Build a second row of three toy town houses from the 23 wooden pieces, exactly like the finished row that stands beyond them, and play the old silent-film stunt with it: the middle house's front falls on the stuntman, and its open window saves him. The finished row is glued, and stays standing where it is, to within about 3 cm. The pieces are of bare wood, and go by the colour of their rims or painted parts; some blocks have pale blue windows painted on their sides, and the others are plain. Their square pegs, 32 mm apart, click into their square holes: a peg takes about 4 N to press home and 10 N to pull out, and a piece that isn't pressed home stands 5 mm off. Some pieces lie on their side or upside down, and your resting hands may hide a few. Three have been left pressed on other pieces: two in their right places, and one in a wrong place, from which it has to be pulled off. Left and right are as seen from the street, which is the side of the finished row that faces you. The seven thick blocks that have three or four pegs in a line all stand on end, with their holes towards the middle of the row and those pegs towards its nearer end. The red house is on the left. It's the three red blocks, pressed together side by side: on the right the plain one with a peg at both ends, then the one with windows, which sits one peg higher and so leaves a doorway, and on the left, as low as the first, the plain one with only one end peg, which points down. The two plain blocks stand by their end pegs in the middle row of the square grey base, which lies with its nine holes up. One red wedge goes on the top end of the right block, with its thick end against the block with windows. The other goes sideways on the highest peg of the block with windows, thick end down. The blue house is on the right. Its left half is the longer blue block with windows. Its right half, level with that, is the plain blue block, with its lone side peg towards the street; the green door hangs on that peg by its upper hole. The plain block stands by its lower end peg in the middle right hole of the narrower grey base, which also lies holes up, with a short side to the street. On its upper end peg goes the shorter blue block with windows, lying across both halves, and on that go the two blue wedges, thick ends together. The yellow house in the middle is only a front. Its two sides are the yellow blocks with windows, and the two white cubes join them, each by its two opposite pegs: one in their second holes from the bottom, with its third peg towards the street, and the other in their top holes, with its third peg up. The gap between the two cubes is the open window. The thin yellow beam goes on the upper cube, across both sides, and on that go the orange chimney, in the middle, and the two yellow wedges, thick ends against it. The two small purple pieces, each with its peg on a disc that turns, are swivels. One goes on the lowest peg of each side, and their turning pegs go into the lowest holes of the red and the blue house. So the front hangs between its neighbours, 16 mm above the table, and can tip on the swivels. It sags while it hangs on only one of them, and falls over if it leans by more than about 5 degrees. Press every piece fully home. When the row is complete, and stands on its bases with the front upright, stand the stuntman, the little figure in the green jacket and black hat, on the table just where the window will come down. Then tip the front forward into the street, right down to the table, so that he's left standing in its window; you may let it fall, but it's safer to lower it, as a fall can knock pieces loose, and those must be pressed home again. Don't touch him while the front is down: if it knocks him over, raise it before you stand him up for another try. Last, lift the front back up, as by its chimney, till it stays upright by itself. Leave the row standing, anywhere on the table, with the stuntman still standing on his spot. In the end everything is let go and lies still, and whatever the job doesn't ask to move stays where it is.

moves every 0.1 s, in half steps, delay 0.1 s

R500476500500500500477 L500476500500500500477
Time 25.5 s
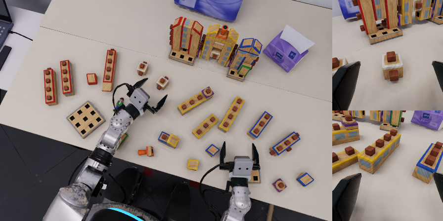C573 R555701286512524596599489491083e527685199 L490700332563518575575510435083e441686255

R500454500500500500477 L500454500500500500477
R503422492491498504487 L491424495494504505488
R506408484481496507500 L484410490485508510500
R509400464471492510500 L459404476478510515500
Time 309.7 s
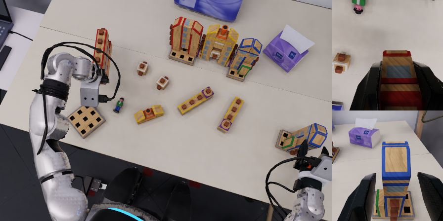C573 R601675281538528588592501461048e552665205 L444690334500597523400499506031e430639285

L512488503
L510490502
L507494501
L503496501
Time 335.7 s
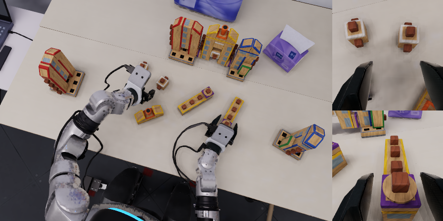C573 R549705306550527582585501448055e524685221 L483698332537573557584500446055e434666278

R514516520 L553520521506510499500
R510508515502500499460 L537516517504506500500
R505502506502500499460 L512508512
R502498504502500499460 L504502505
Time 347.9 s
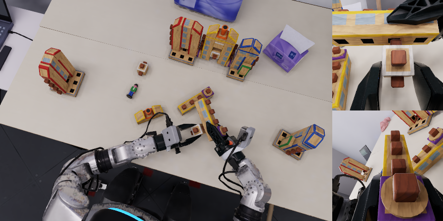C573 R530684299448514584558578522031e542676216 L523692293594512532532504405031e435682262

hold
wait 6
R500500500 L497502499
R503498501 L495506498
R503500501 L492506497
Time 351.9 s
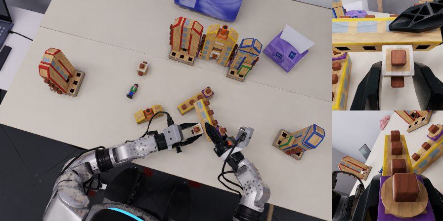C573 R529685298448515584558578522031e542676216 L523692293594513533533503406031e435681263

R476526487488492503490 L511470499505502491490
R473530486488490503490 L511468499504502489490
R471534485487490504490 L513466498505502488490
R467536483485488505490 L514460497506502486490
R466536481485488505490 L514458497506504486490
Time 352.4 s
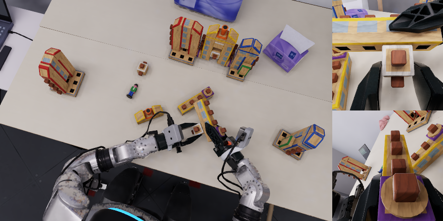C573 R529686298448516584558578521031e542676216 L523692293593514533533503406031e435681263

R463540480482486504490 L514456497506504486490
R500500500500500500490 L500500500500500500490
hold
L502494499
R496504497 L502494499
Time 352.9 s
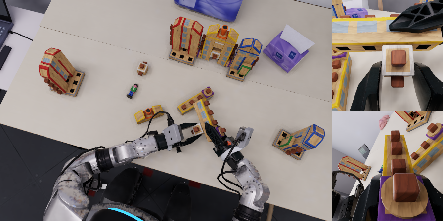C573 R529686298448516584558579521031e542676216 L523693293593514533533503406031e435681263

R491510495496496502490 L506490499500502496490
R485516492494494501490 L508484498501502493490
R481522489492494502490 L509480500503500492490
R479524488490492503490 L512476501501498493490
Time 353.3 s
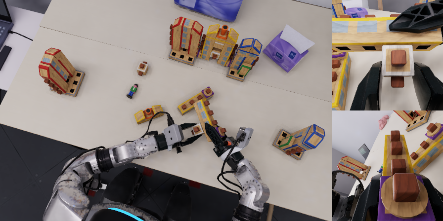C573 R529686298448516584558578521031e542677216 L523693293593515533533502406031e436681263

R476526487488492503490 L513472500496494493490
R474526488488490503490 L513472498497494486490
R473524486489490505490 L513470498503494479490
R473524486491490504490 L512468501512502474490
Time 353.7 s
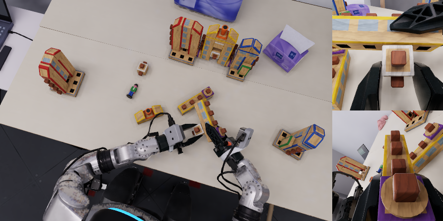C573 R529687298449517584559578520031e542677216 L524694293592516535536498407031e436682262

R474518488492490506490 L512464503519508475490
R474518488491490504490 L511464504519514484490
R474520488491490504490 L509466500517516494490
R474518488491490504490 L509464500512512503490
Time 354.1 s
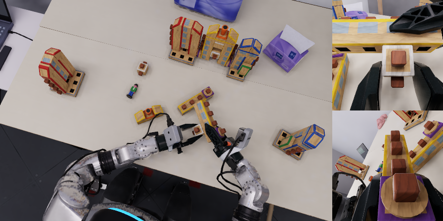C573 R529687298449517584559578520031e542677216 L524694293594509532532501405031e437682261

R476520487491490504490 L508466498506508508490
R475522485489490505490 L509470496497500508490
R475524485488490503490 L511470495493494504490
R476522487490492503490 L512470497494490492490
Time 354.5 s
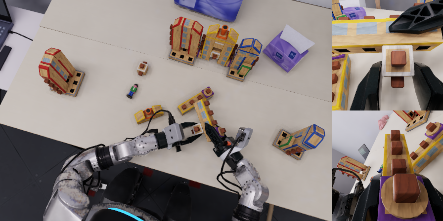C573 R529687298448516584558579521031e542677216 L524693294593518531531504405031e436681264

R478520486490492503490 L513468498497490481490
R479518488492492502490 L511468499506498479490
R480514492493492504490 L512468501513506480490
R484510494495494504490 L510470502513506485490
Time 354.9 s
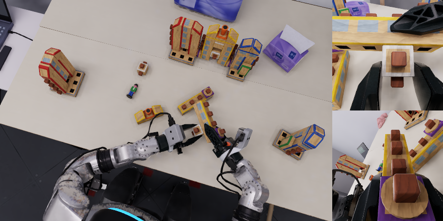C573 R529688298448518584559578520031e542677216 L524694293592518534535499406031e436682262

R487506495497496504490 L507474501509504487490
R489502496 L504476500506502490490
R495498498499498503490 L504480500505502493490
R496496500501498502490 L503484501505500493490
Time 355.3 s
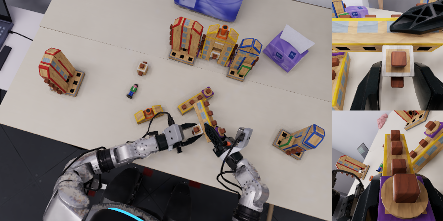C573 R529687298448517584559578520031e542677216 L524694293593515533534501406031e436682262

R496498500 L504484500504500494490
R495500498 L504484500504500494490
R495500498 L504486500505502496490
R495500498 L504484500505502496490
R495500498 L504484500505502496490
R495502498 L503486501504500494490
R495502498 L503486501505500496490
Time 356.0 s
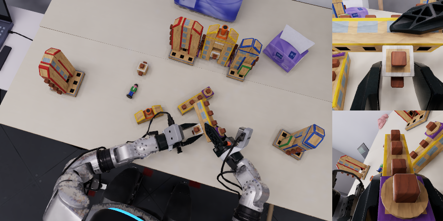C573 R529687298448517584559578521031e542677216 L524693293593514533534501406031e436682263

R495502498 L503488501
R495506498 L504492498
R495506498 L504494498
R495506498 L502494499501502497519
R495506498 L502494499501502497519
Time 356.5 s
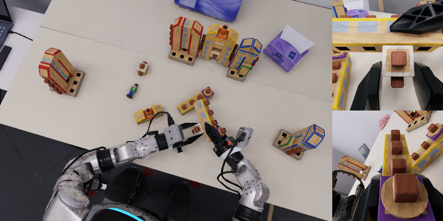C573 R529686298448516584559578522031e542677216 L524692294593512534534502406032e436682263

R496504497 L502500499498500501515
L495516503496498506500
L495516503496498506500
L495512504
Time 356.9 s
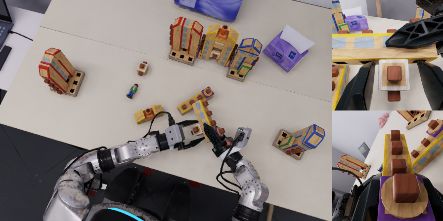C573 R528687298447517583558579521031e541677216 L525690293594509532532502405048e437682263

L495512504
L484508499
L472504494
R504496503 L449498483
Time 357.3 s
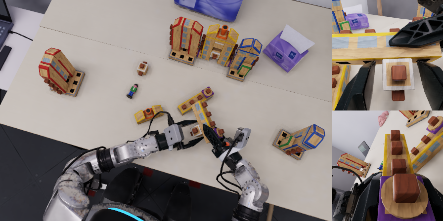C573 R527688297446518582558579520031e541677216 L524690293594510533533502406048e435681262

R507492505 L433496473
R507492505 L440494474
R506496499503498492490 L469492482
R505498493504492485490 L491498491
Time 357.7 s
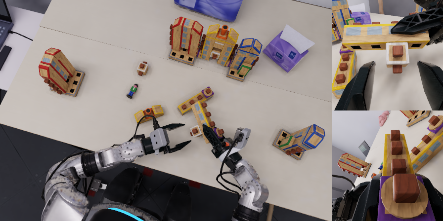C573 R527687297446517582558579521031e542676216 L514689290594511533533502406049e426680259

R505502482504484476490 L496506495
R503504474505480469490 L496510495
R506504466505478464490 L496510495
R504502462507476463490 L496510495
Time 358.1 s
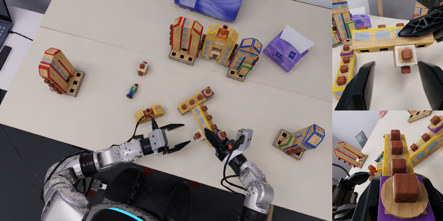C573 R529687294442523578566570529031e545673214 L513688290594510533533502406049e425679259

R505506460504474462490 L496508497
R507506459504474462490 L496508497
R508506458506474462490 L499506498
R509504460507474463490
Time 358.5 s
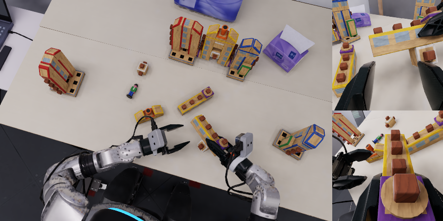C573 R529687287436534569573554542031e550668211 L513689289594510533533501406049e425679259

R511506459506474462490
R513506458506474462490
R515506457506474462490 L493504517495494509500
R516506459504474462490 L484506535491488518500
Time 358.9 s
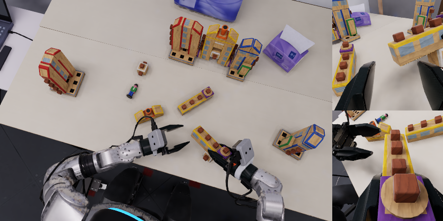C573 R531687279433546559574536556031e553663207 L513690290594512533533501406049e425679259

R517506463505474464490 L489506559488484526507
R518506464504476467490 L497508575486482527507
R517506476503484474490 L499512563488484521500
R522504476503484474490 L498520568487482524500
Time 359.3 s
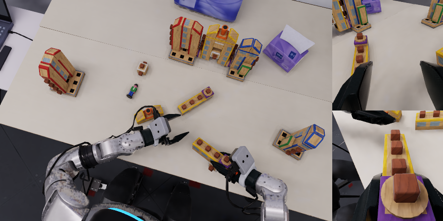C573 R532687272434557549569521569031e555658204 L512691299588526539540501409055e427677265

R524504472504482471490 L499518576486480527500
R524504477503484474490 L499512567488484521500
R524504477504482471490 L503526556487484520500
R530504474505478469490 L513534554488484521500e554496520
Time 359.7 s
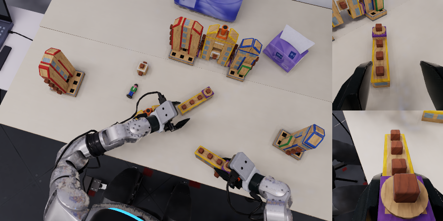C573 R534687267437565542562510578031e556654202 L512694309580541544548501412055e434674271

R540504472504474462490 L513524540492488515500
R542504473504474462490 L497514526498492510500
R549504476504474462490 L491500518504496503500
R550502480504474462490 L497492512
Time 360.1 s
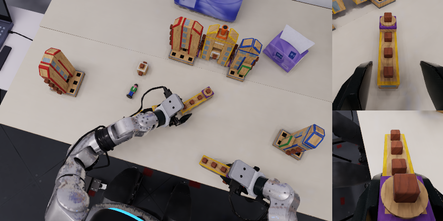C573 R538687262443575533548498587031e557650200 L514698314574550545553500415055e440674273

R553504481504474462490 L497492512
R555504484503474461490 L497492512
R558504487501474462490 L498494510
R560502491501474462490 L501494506
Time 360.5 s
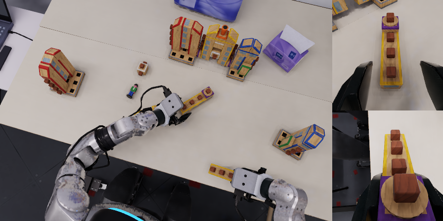C573 R545688258454585525529488595031e557647200 L514698315574550546553500415055e439674273

R561504492501474462490e503474512 L502494504
R561504492501474462490e503474512 L501496502
R559506493499474462490
R557508494499474465490
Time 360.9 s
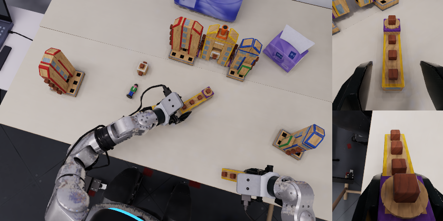C573 R553688257469593519507482598031e558644203 L514697315574549547553501415055e440674273

R561504497498474463490
R561502497498474463490
R561502497498474463490e503480514
R561502497498474463490e502478513
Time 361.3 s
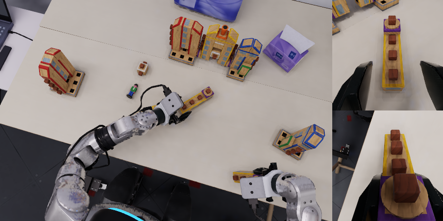C573 R560688257485598514484483597031e558644206 L514697315574549547553501415055e440674273

R557506494497474466490
R555510493496476469490
R541504498499484476490
R537502498500486478490
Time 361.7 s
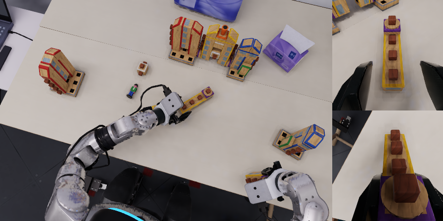C573 R568689257501599512464489593031e558642208 L514697315574549547553501415055e440674273

R535500499499488480490
R536500500499488480490e500486504
R531500500500492482490e500484504
R530504494498492483490
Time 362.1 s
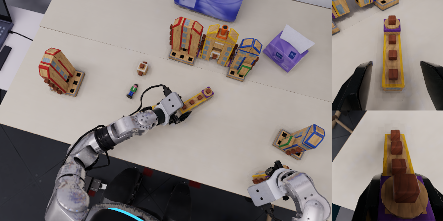C573 R572689257510599513453493588031e558641209 L514697315574549547553501415055e440674273

R530506494498490483490
R530502498500490482490
R527500500499494485490
R518498500500498491490
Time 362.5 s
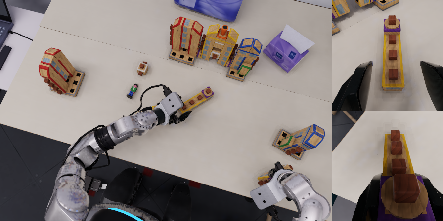C573 R575690257517598512446499584031e558640209 L514697315574549547553501415055e440674273

R513498500
R513496500
R513496500503506496490
R513496500503506496490
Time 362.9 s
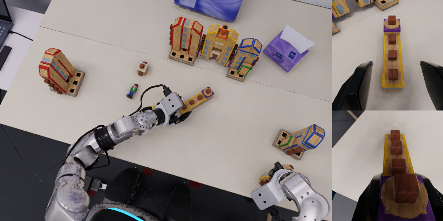C573 R576690257519598512444500583031e558640210 L514697315574549547553501415055e440674273

R509496500
R508498498
R505500497
hold
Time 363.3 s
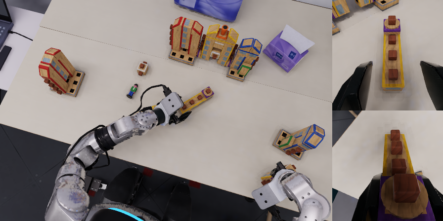C573 R577690257520597513446500584031e558640209 L514697315574549547553501415055e440674273

hold
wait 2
R503508501500496496490
R506516499500494491490
R506520499498494492490
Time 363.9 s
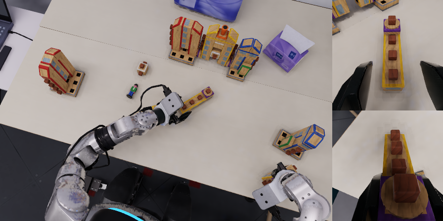C573 R578691256521597513446501584031e558640209 L514697315574549547553501415055e440674273

R501520502
R501518502
R498518501
R498514501
